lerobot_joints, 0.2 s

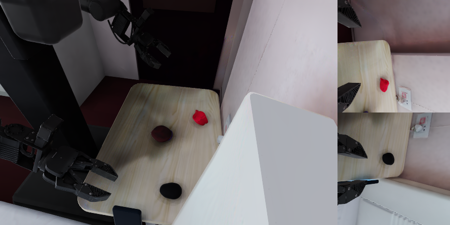R joints 61 -20 -4 -116 -8 -9 -7, 230 -320 73, 87 0 -49, 9 -98 17, 48. L joints 59 15 3 -144 12 24 1, 267 213 137, 81 -15 -56, -15 -99 4, 108. Camera 427 -499 553, -15 70 -69, 98 22 0
{"right_j1.pos": 60.8, "right_j2.pos": -19.6, "right_j3.pos": -3.9, "right_j4.pos": -115.8, "right_j5.pos": -8.2, "right_j6.pos": -9.3, "right_j7.pos": -7.3, "right_grip.pos": 45, "left_j1.pos": 59.0, "left_j2.pos": 15.2, "left_j3.pos": 2.6, "left_j4.pos": -143.6, "left_j5.pos": 11.7, "left_j6.pos": 24.5, "left_j7.pos": 1.1, "left_grip.pos": 100}

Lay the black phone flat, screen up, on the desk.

{"right_j1.pos": 59.2, "right_j2.pos": -20.6, "right_j3.pos": -3.6, "right_j4.pos": -110.5, "right_j5.pos": -8.2, "right_j6.pos": -14.0, "right_j7.pos": -8.6, "right_grip.pos": 40, "left_j1.pos": 59.0, "left_j2.pos": 15.2, "left_j3.pos": 2.6, "left_j4.pos": -143.6, "left_j5.pos": 11.7, "left_j6.pos": 24.5, "left_j7.pos": 1.1, "left_grip.pos": 100}
